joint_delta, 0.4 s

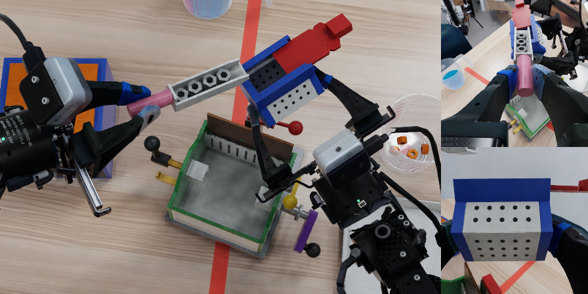R joints 13 33 -42 75 21 6 36, 362 -45 234, 74 65 18, 63 -76 17, 68. L joints -29 -74 51 116 -64 -16 2, 297 79 314, 55 -79 -27, -82 -57 0, 13. Camera 57 -20 913, 33 4 -94, 13 -99 0

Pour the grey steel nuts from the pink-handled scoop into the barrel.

R500500500499500500500477 L374595489528421579792487
